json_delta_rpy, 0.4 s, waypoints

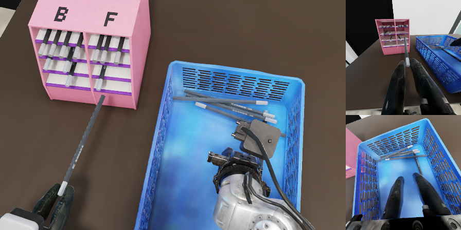R 352 -24 87, 69 7 -72, 3 -100 -6, 19. L 205 212 111, 98 0 -18, 1 -100 5, 7. Camera 77 0 730, 43 14 -89, 30 -95 0

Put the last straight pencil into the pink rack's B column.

{"right": {"position": {"x": 6.3, "y": -25.2, "z": -26.5}, "rotation": {"roll": -15.6, "pitch": 0.8, "yaw": 3.3}}, "left": {"position": {"x": -5.1, "y": 58.8, "z": -5.0}, "rotation": {"roll": 2.0, "pitch": 0.0, "yaw": 7.5}, "grip": 0.00}}
